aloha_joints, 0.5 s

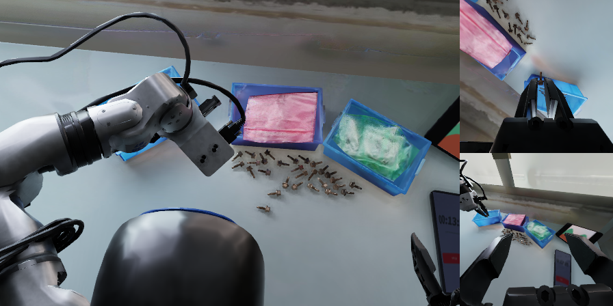R joints 13 -14 -72 -40 24 48 79, 164 -277 204, 90 35 -26, 35 -93 -4, 82. L joints -87 50 -80 -4 3 18 -67, 299 53 99, 11 -14 -98, -71 69 -18, 9. Camera 29 -26 880, 30 3 -95, 8 -100 0
[-1.514, 0.868, -1.394, -0.063, 0.045, 0.311, -1.166, 0.11, 0.219, -0.250, -1.257, -0.702, 0.419, 0.843, 1.377, 1.00]

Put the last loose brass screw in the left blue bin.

[-1.462, 1.049, -1.374, 0.080, 0.107, -0.009, -1.017, 0.00, 0.219, -0.250, -1.257, -0.702, 0.419, 0.843, 1.377, 1.00]
